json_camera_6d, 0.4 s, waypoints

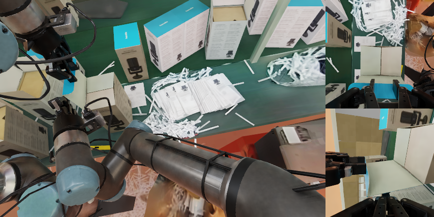R -305 -27 551, -46 -61 65, 21 64 74, 1. L -274 -107 538, 9 46 88, 17 87 -47, 41. Camera 749, -9 -46 -88
{"right": {"position": [-0.305, -0.027, 0.551], "rotation": [0.865, -0.474, 0.165, 0.209, 0.638, 0.741], "gripper": 0.001}, "left": {"position": [-0.274, -0.107, 0.538], "rotation": [0.981, -0.192, -0.004, 0.168, 0.866, -0.470], "gripper": 0.041}}

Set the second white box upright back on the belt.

{"right": {"position": [-0.291, -0.035, 0.549], "rotation": [0.864, -0.462, 0.199, 0.209, 0.689, 0.694], "gripper": 0.001}, "left": {"position": [-0.288, -0.117, 0.518], "rotation": [0.981, -0.192, -0.003, 0.168, 0.866, -0.470], "gripper": 0.037}}
